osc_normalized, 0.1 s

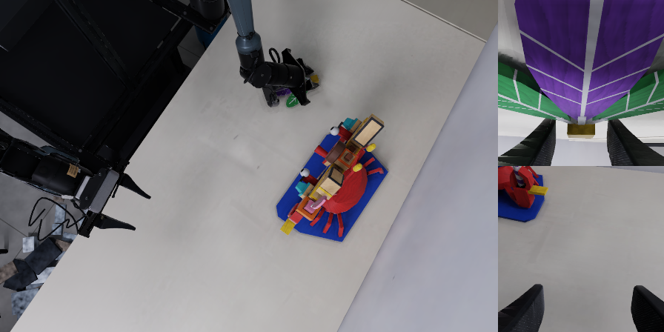R 222 -268 226, 79 11 -61, 16 -99 3, 62. L 349 283 23, 47 58 -67, -78 63 0, 40. Camera 453 -195 964, -12 18 -98, 84 55 0

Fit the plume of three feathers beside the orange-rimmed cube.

[0.000, 0.000, 0.000, 0.000, 0.000, 0.000, -0.27, 0.000, -0.002, -0.002, 0.000, 0.000, 0.000, 0.29]
